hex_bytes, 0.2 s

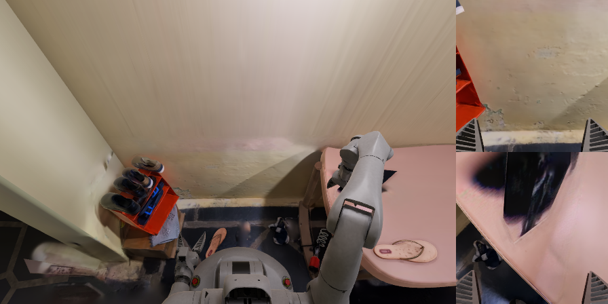R 494 850 478, 23 97 4, 63 -12 -77, 119. L -217 1107 401, 2 36 93, 100 -1 -2, 118. Camera 1655, -2 75 66, 100 3 0

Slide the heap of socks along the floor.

4FD41F92C78275B566000800800800800800800038
